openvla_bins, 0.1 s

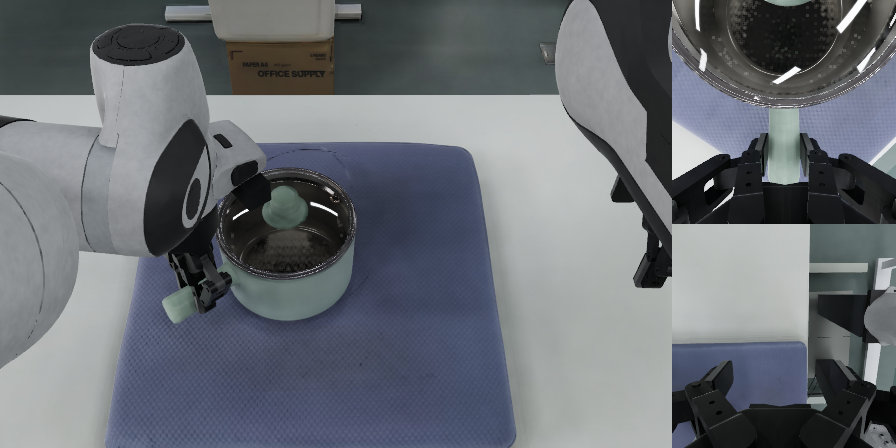R 252 10 673, 0 64 77, -2 77 -64, 85. L -151 69 863, 0 63 77, 62 61 -49, 28. Camera 839, 0 -63 -77

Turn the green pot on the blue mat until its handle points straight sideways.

128 128 128 128 128 128 255 123 121 133 128 142 145 0
